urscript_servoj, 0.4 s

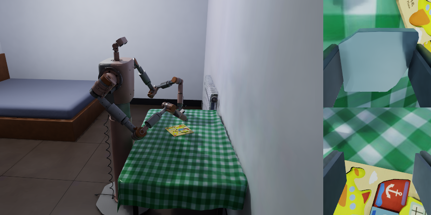R joints 137 -85 -138 -84 38 58 9, 512 54 101, 50 63 -59, 71 -69 -13, 44. L joints -114 -67 122 -106 -58 91 -45, 469 236 79, 1 -52 -85, 0 -85 52, 40. Camera 513 -1776 863, -10 93 -34, 99 10 0
servoj([2.3877, -1.4837, -2.4127, -1.4704, 0.6708, 1.0142, 0.1655]) # right
rq_move(113) # right
servoj([-1.9980, -1.1780, 2.1358, -1.8548, -1.0075, 1.5908, -0.7805]) # left
rq_move(124) # left

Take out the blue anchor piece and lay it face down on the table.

servoj([2.4350, -1.5639, -2.4139, -1.4130, 0.5436, 1.1913, 0.2712]) # right
rq_move(118) # right
servoj([-2.0684, -1.1977, 2.2750, -1.8370, -0.8624, 1.6828, -0.8695]) # left
rq_move(139) # left
